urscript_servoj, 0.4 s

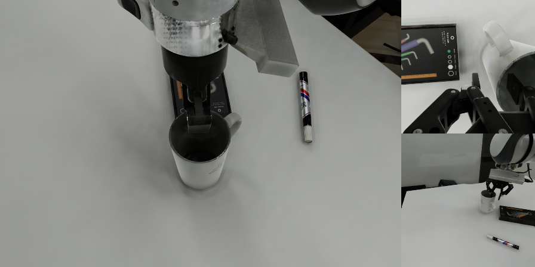R joints 19 37 -13 -105 18 144 31, 652 77 111, 4 5 -100, 60 80 7, 40. Camera 824 280 576, -30 -34 -89, -75 67 0
servoj([0.3230, 0.6497, -0.2257, -1.8335, 0.3082, 2.5112, 0.5366])
rq_move(139)

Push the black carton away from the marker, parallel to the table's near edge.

servoj([0.3502, 0.4850, -0.2682, -1.8866, 0.2454, 2.3917, 0.5725])
rq_move(117)
